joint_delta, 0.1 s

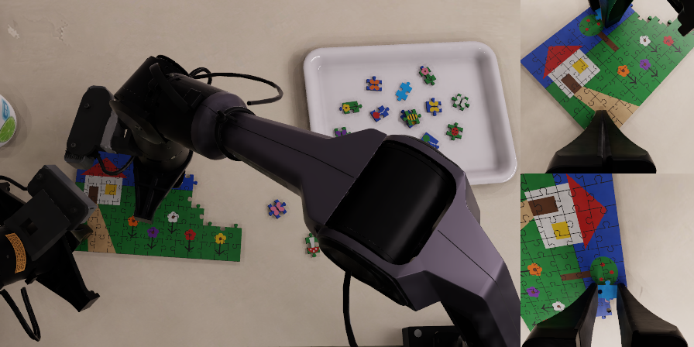R joints 57 131 -88 3 56 -25, 232 44 16, -2 -3 -100, 98 -22 -1, 19. L joints -50 84 -7 1 -13 -1, 148 137 15, 33 -41 -85, -74 -67 3, 0. Camera -6 4 836, 28 -9 -96, 2 -100 9

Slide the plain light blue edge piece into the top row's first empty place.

R493492493494495407497 L496506504472510521500
